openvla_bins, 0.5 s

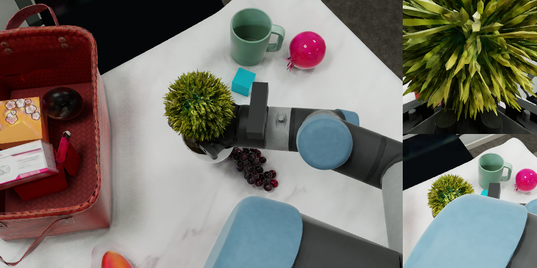R -38 -21 917, -98 -7 21, 15 -91 39, 1. Camera 1003, 0 -39 -92

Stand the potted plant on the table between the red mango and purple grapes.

123 150 121 129 119 125 0
